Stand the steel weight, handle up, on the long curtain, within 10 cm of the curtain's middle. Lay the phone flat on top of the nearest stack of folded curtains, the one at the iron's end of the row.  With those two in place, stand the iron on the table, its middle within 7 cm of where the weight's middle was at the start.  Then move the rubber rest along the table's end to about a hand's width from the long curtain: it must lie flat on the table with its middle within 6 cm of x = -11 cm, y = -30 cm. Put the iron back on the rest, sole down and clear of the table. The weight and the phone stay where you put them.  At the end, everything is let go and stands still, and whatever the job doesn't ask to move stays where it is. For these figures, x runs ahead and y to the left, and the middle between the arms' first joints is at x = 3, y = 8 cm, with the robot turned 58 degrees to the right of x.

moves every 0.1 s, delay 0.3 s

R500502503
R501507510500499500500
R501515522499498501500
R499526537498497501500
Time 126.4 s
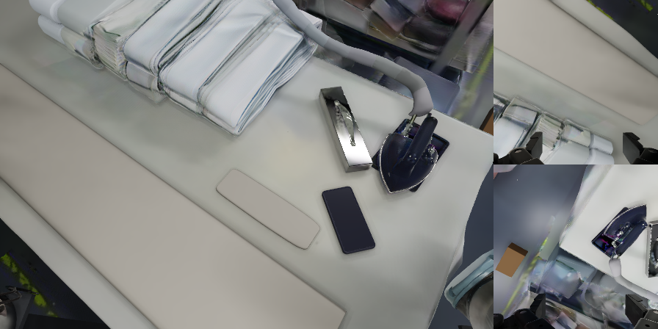C559 R637565333505588547400502508087 L345565356503587550400499506088

R494538553498496501500
R485551568497495501500
R472564581497494501500
R456577589497493501500
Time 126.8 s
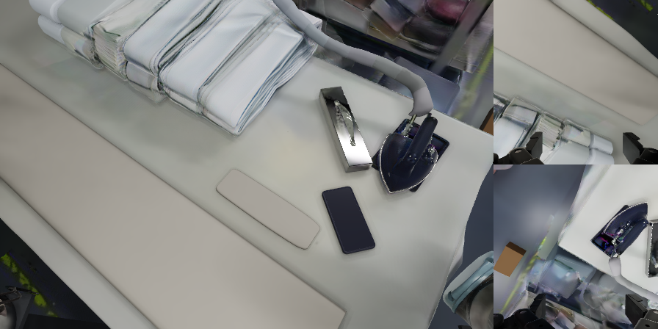C559 R637568338504588547400502506087 L345565356503587550400499506088

R460563570498494500500
R445572571498494500500
R428581568499494500500
R439566553499495500500
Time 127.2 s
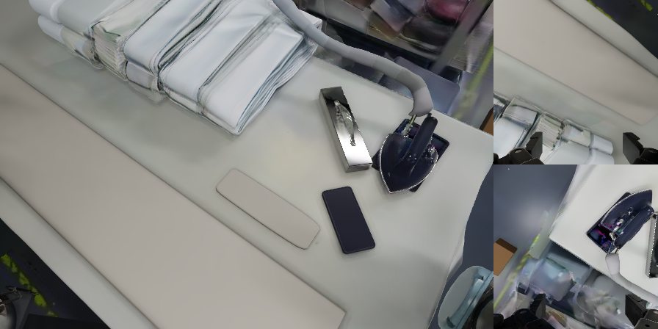C559 R632582356501589545400501501087 L345565356503587550400499506088

R421577551499494500500
R406586545500494500500
R422570534500495500500
R408578528500495500500
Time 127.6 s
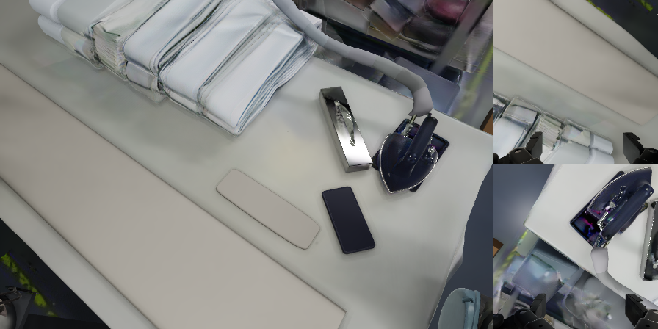C559 R618599372499590544400501496087 L345565356503587550400499506088

R400582518501495500500
R420565511501496500500
R414568504501496500500
R414567496501496500500
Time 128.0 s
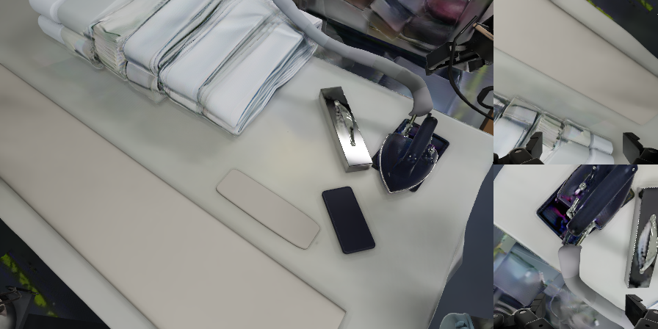C559 R597617382497590543400501492087 L345565356503587550400499506088

R415566491501496500500
R424559488501496501500
R441546488501497501500
R462530491
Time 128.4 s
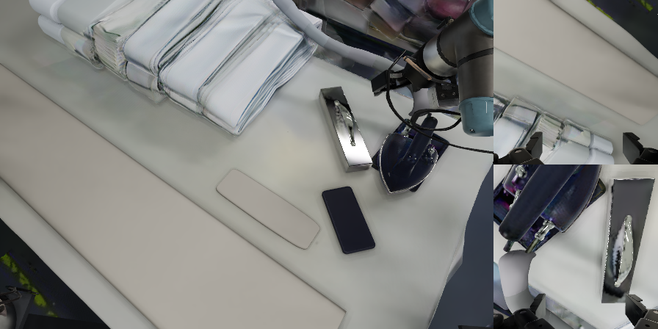C559 R576634383495590544401501488087 L345565356503587550400499506088

R478518494
R489509496
R495505498
R498503499
